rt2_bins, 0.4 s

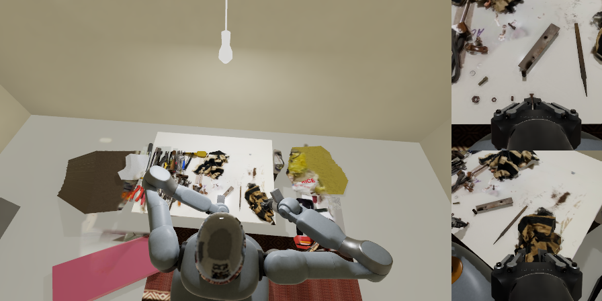R 376 -210 135, 40 30 -87, 59 -81 0, 24. L 341 32 19, 34 0 -94, 0 -100 0, 4. Camera -120 -14 1376, 56 3 -83, 8 -100 1

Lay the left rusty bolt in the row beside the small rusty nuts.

0 128 128 128 128 128 128 194 128 128 125 128 128 128 211
